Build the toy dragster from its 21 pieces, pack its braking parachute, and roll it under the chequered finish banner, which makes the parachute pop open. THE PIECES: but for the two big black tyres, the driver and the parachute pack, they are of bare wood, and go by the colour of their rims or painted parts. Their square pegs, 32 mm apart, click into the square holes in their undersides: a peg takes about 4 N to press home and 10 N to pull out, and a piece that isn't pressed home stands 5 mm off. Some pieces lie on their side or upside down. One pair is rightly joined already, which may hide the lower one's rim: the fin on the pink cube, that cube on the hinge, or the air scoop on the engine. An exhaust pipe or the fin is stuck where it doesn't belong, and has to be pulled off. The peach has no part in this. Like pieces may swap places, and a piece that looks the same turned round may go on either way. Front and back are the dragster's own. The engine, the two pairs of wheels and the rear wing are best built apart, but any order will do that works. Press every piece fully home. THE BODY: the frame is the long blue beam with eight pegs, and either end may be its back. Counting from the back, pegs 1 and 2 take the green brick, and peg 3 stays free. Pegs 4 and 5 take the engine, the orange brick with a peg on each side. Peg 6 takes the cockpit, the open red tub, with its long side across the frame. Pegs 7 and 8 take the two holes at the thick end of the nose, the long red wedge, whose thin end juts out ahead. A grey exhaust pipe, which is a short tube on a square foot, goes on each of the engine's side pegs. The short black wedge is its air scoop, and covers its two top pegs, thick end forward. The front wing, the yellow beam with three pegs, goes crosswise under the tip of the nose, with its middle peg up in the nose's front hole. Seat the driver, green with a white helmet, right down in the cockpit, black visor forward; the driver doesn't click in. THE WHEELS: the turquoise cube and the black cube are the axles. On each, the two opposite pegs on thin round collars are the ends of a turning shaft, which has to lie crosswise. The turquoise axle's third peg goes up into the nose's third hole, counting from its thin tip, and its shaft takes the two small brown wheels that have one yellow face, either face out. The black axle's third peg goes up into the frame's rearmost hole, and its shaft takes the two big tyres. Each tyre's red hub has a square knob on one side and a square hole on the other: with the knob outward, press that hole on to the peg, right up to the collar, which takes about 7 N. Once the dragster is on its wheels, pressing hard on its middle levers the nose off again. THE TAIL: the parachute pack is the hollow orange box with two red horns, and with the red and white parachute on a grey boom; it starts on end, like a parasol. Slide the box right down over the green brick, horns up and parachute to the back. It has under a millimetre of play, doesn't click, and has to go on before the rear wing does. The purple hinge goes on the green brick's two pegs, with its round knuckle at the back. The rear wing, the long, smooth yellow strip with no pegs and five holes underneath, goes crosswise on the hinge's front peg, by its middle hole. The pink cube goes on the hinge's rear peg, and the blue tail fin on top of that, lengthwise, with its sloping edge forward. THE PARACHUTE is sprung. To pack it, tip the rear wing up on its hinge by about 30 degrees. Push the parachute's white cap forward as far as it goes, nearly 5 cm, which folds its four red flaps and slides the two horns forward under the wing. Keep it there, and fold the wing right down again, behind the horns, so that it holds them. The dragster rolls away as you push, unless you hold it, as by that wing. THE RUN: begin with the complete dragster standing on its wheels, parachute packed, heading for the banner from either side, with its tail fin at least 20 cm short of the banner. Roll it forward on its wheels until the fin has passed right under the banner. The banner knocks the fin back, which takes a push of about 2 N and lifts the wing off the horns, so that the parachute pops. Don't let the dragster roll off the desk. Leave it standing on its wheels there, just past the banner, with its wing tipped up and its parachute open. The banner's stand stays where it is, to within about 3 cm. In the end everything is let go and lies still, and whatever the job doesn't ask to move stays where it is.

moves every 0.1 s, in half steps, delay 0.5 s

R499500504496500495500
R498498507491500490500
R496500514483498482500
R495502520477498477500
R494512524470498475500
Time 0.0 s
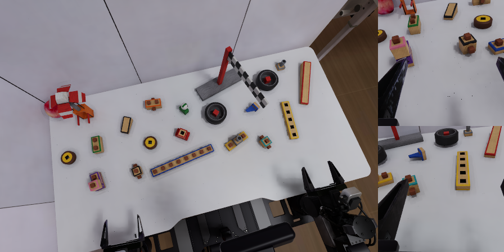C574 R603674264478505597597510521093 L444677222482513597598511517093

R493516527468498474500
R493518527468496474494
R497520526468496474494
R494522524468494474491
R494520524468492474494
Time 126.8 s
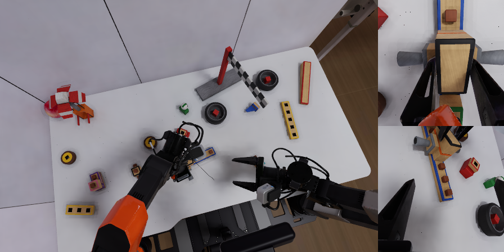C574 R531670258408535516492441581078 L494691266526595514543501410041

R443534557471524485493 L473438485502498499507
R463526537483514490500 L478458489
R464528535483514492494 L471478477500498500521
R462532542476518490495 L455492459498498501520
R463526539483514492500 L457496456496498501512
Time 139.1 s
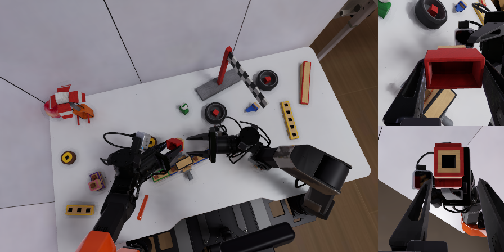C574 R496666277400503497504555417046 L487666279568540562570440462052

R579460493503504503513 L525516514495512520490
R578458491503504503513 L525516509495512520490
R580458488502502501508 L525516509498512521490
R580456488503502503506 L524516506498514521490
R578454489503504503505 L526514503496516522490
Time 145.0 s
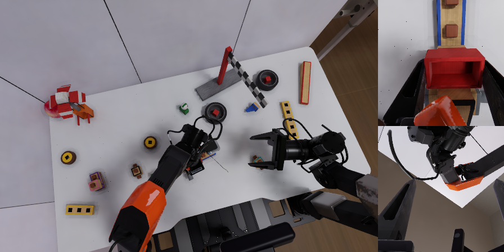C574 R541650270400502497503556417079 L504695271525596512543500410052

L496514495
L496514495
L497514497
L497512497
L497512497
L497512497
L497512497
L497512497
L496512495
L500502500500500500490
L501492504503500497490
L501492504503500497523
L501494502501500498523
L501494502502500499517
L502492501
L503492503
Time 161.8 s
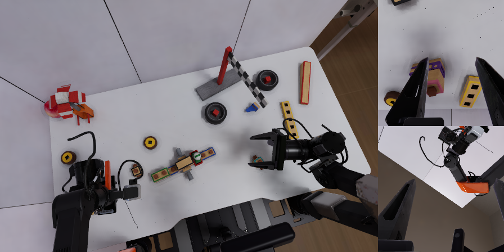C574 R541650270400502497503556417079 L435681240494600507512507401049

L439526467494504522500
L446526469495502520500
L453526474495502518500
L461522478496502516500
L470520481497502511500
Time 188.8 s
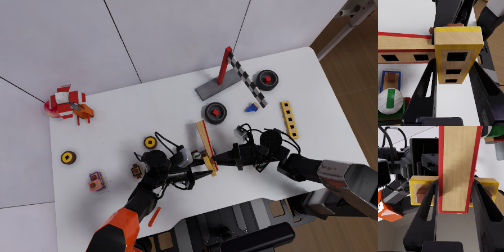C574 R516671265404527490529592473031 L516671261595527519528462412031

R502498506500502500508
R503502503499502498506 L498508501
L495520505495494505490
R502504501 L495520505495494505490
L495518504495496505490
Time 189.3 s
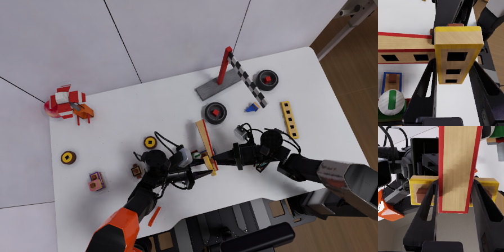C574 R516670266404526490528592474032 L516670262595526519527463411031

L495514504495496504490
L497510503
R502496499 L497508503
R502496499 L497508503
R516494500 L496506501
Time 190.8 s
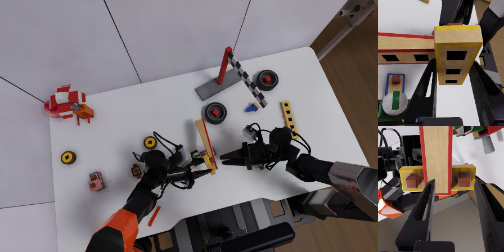C574 R524671266405529490531590471039 L515669263594526522530464412031

R451426495507492504500 L457490502499476502490
R451426497508490506500 L467494501497480503490
R446440507505490505505 L477498498496486501490
R436452518505488503505 L485500498496490501490
R429460522505486503500 L487504499496490501490
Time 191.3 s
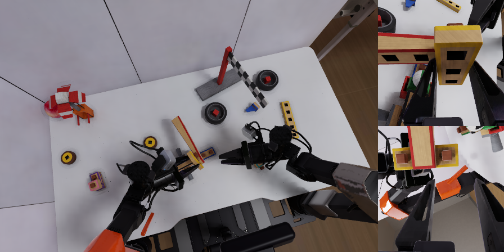C574 R521667266405530489532591472039 L503665266585528546553466422031

R433484535502488501500 L495504497
R436506545502490501500 L500506494
R436522555502492499500 L503506495
R456522543 L503506495
R460532544500496500500 L503506495
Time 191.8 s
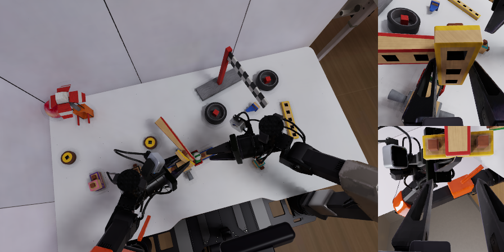C574 R510653268406528483532592478043 L496662267576529558565466432031

R461538546 L503506495
R453544557502496501500 L503506497
R468538540 L501504498
R473540537500496500500
R474538534
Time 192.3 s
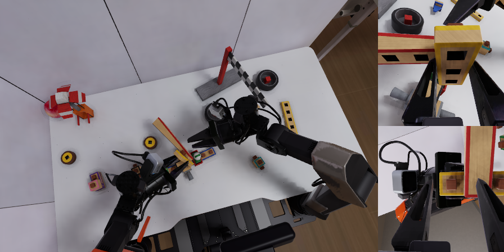C574 R497653276407528477533593482043 L495662267575529559566466433031

R475534538502496501500
R479534531
R482526526
R488516516
R491512513
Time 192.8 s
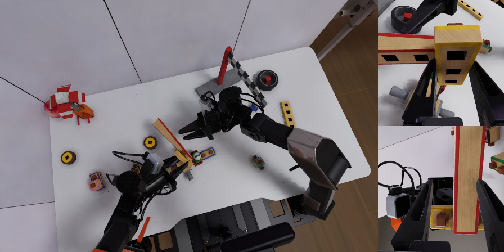C574 R490661285408528473533593483043 L495663267575529559566466433031

R491508513
R492508515502498501500
R491508513
R491510513
R493510512
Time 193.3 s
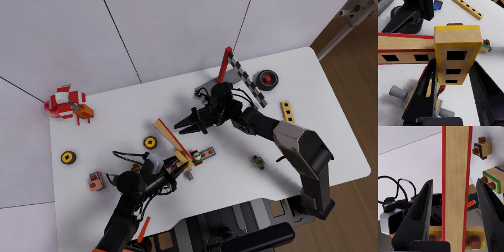C574 R486667290408528472534593484043 L495663267575530559566465433031

R494506510501498504500
R496500507
R497498505
R497494503
R497494503
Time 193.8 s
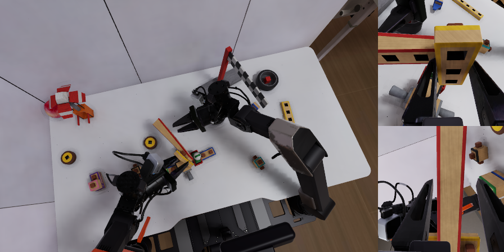C574 R485670293409529471534593485043 L495663267575530559566465433031

R499494502
R499496502
hold
hold
hold
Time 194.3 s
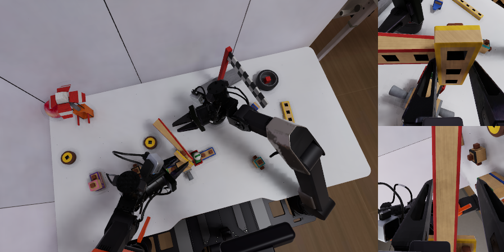C574 R485671293409528471534593485043 L495663267575530559566465433031

hold
R484496494
R468492490496500501500
R473496487
R472508483
R473512487
R471510485
R475510486
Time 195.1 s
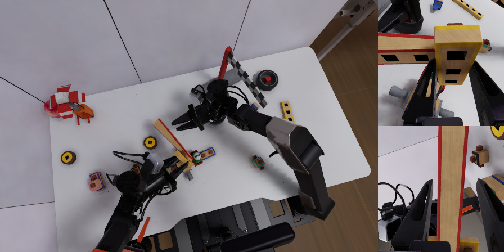C574 R483670294408527471532594485043 L495663267575530559566465433031

R480508487
R480508489
R480506489
R487504489
R493500491500500500460
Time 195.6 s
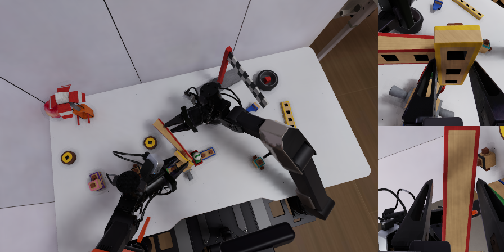C574 R478670292408526471532593484043 L495663267575530559566465433031

R498494492500500500460
R498492492501500502469
R498494492501500502469
R496494495502500499469
R496492495
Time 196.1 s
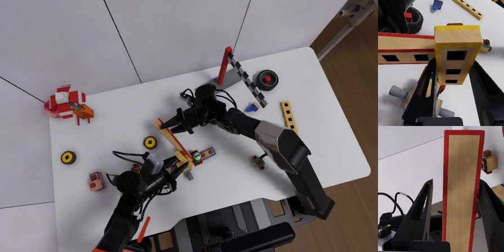C574 R475671291408526471532593484037 L495663267575529559566466433031

R496490495
R496494495
R496494495
R498494494
R498494494
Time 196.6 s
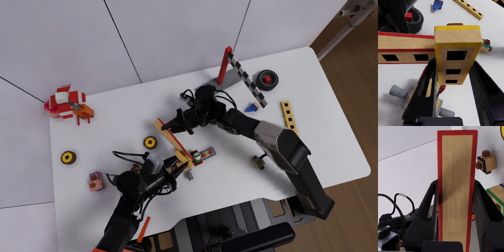C574 R475672291408527471532593483031 L495663267575530559566465433031

R498494494
R499496496
R499498496
R499498496
R499498496
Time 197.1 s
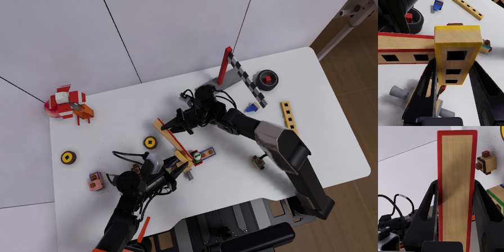C574 R475672291408527471533593484031 L495663267575529559566466433031

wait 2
L500504500498500501514
R499500498 L499506498498500501512
L499504498498500501510
L499504502
R502502506 L497502503
R502502506 L497504503
R502502506 L485498492
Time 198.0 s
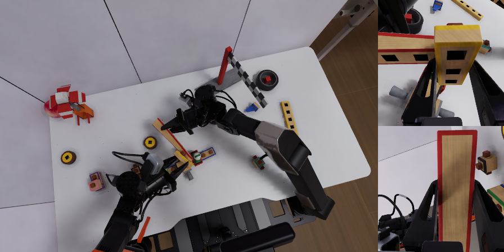C574 R474671290408527471532593484031 L495662267576529559566465433036

R504504505 L474492480500500500500
R502504506 L464484475
R502504506 L460480476
R512502505506500498490 L472488487
R521502502512500499490 L485492498
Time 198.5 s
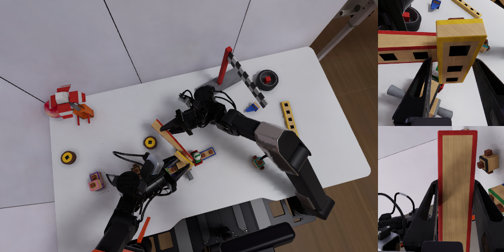C574 R474671290408527471532594485031 L495663266576530558565465433042

R536496496522500498490 L492502500504502505500
R545486490531498498490 L493508498504508507500
R552478485533496499490 L497518503505516511516
R554476485535494499490 L502528508507520517516
R556478484537494498490 L510538514505524519523
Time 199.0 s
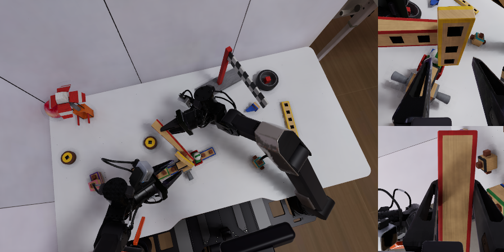C574 R475671289408528471532594488031 L489661261576530557565464433042

R558480484534494497490 L519542516505526519515
R558482484534492497490 L524546520505526519520
R556484484534490497490 L529548521505526519514
R554486487534488497490 L529548523505528519517
R553490487534488495490 L529548523508528521511
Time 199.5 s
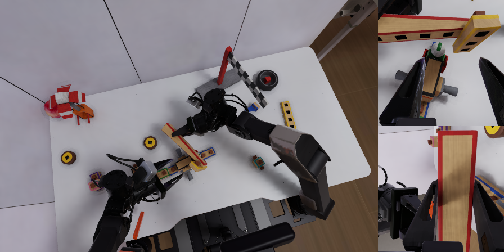C574 R485671286411537475534593515031 L489665261580535549558475422059

R551492488532488495490 L527546522507526519506
R551494488532486495490 L528542519505524517500
R549496488531486493490 L521530515504518513500
R547498491529484494490 L514520513503514512500
R543500492529482494490 L506508507502508506500
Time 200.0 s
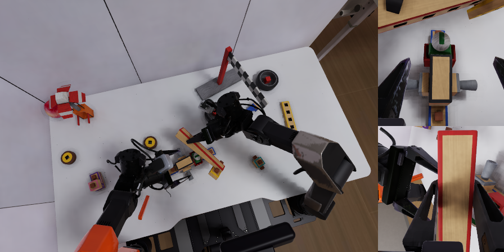C574 R497670281415547478533582547031 L495676265582547532541491409089

R542504494529484492490 L504500505
R538506494529482492490
R536508494527480492490
R534512497525480493490
R531514498525478493490
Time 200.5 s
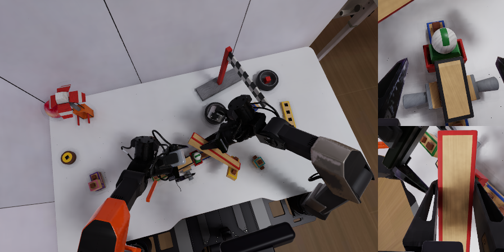C574 R508670278421557480527563572031 L500685268580556520526498403092

R527516499525478493490
R525518499525478491490
R518518499525474491490
R512520499523474492490
R506526500521474492490
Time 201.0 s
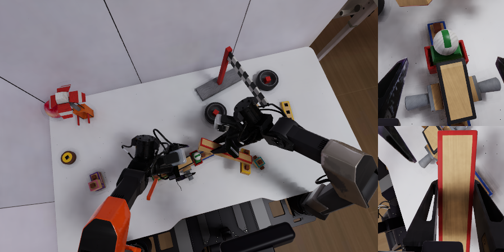C574 R517673276428567480514542590031 L500685269580556520525499403092

R506532500518472491490
R501536502518470489490
R497538505518470489490
R491540507516470489490
R490540507514472490490
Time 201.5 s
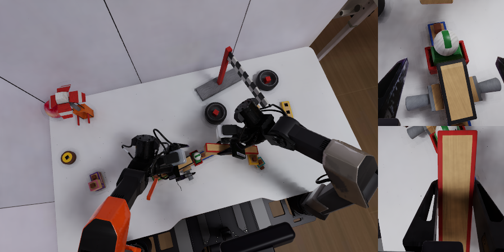C574 R521677275436575481494520598031 L500684269580556520525499403092

R491530505509482493490
R490528503505486495490
R491524505507486494490
R491522505507488494490
R494522500503492495490
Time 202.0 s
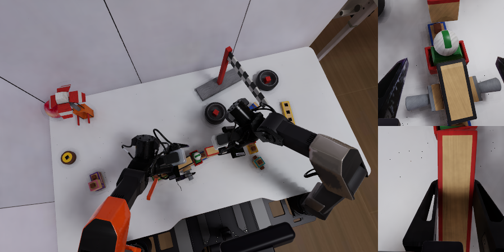C574 R521683276447582479468504595031 L500684269580556520525499403092

R495522497
R496522499
R496522499
R498518499
R499512498
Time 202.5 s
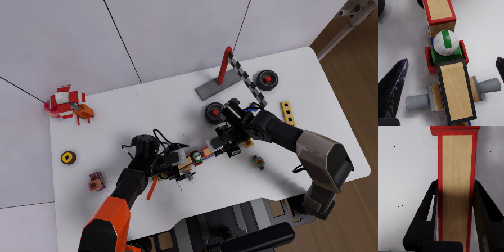C574 R519688277452585478457499590031 L500684269580556520525499403092

R499508498
R500506500
R500506500
R500504500
hold
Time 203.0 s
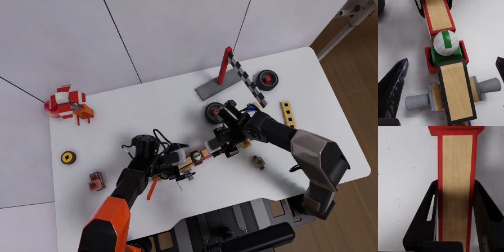C574 R518691277453585477456500590031 L500684269580556520525499403092

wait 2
R498508499501502504490
R493514496502504506490
R498510494
R496502495
R494502500
R496504499
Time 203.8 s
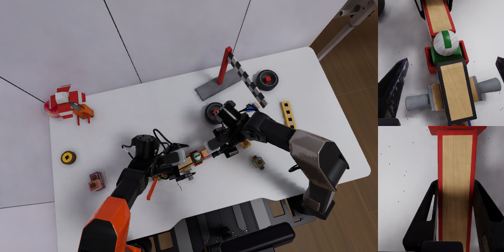C574 R518692277453585478456499590031 L500684269580556520525499403092

R499506498
R499508498
R499508498
R499512498
R499514498
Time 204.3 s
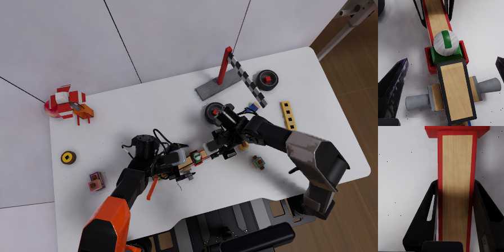C574 R517695277451585479458498591031 L500684269580556520525499403092

R499514498
R499514498
R499514498
R499514498
R499514498
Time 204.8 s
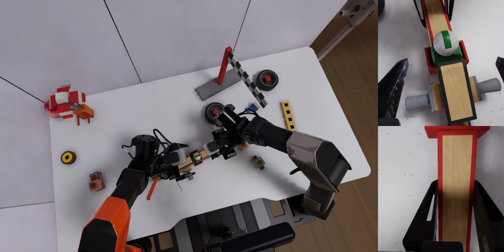C574 R517695277450584480458497591031 L500684269580556520525499403092

R499514498
R499514498
R499514498
R499514498
R499514498
R499514498
R499514498
R499514498
R502514499498498501490
R502514501
R502514499504496501490
R501514496508494500490
R500514494509496495490
R502514493507500490490
R500514494501504487490
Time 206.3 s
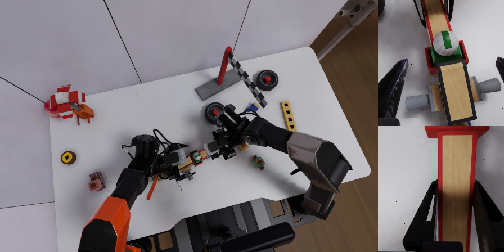C574 R517695277449584480458496591031 L500684269580556520525499403092

R500514494496508487490
R499514498490508488490
R502512501489506491490
R501514502486502496490
R503514503485500500490
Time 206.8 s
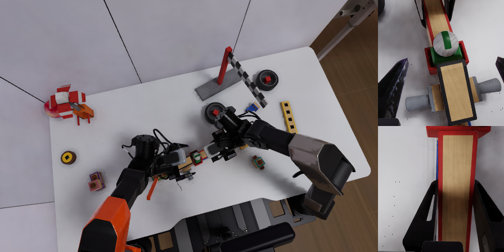C574 R517695277450585484457491590031 L500684269580556520525499403092

R504514505488496503490
R504512507493494506490
R506512507498496507490
R507506504503498510490
R507504502507502504490
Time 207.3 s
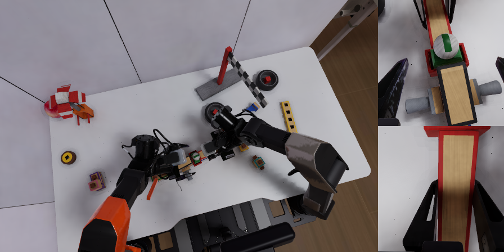C574 R516695276453586480460499592031 L500684269580556520525499403092

R506504498510506497490
R506504500505504495490
R507502504500500494490
R505502505
R504504505
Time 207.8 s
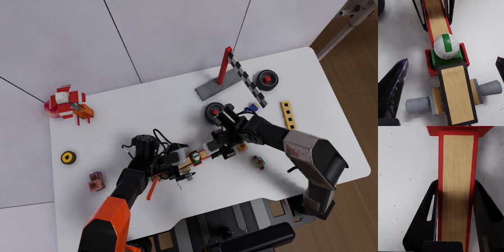C574 R516696276449582476456499590031 L500684269580556520525499403092

R505504505
R505504505
R505504505
R504502505
R504502505
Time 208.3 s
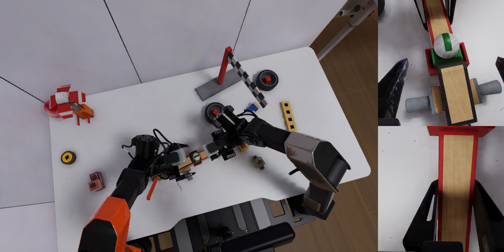C574 R516696276450584479457497590031 L500684269580556520525499403092

R503504503
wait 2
R502508501
R504514501499502496490
R506520498
R506524498498502494490
R508522498498500494490
R508526498498500492490
R510530497498502492490
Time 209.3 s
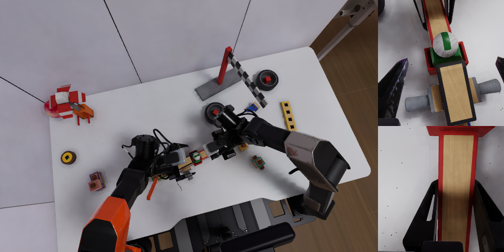C574 R517697276450584479457497590031 L500684269580556520525499403092

R510530497498502492490
R510528497498502492490
R510526497495502491490
R510526497495500491490
R510526497497500490490
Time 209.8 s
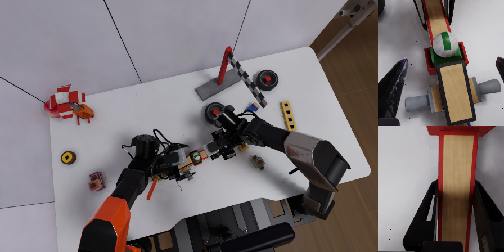C574 R517697276450584479457497590031 L500684269580556520525499403092

R510526497498502492490
R510526497498502492490
R510526497498502492490
R510524497497500490490
R510524497497500490490
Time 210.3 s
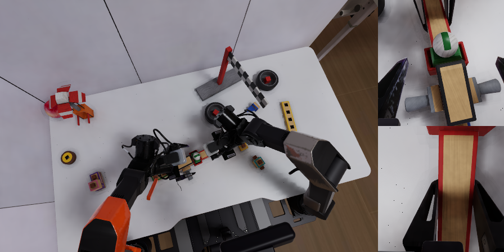C574 R517697276450584479457497590031 L500684269580556520525499403092

R510524497496502493490
R510524497498502492490
R510524497498500492490
R509526495498500494490
R509528495501498496490
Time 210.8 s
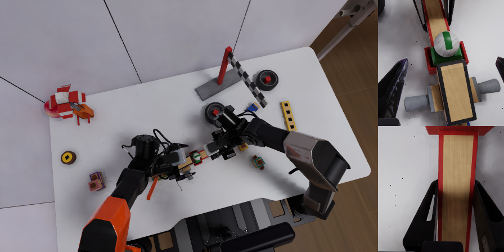C574 R517698277450584479457497590031 L500684269580556520525499403092

R509528493502500491490
R508528492503500487490
R509526493500504484490
R510526497495506483490
R510526497490502488490
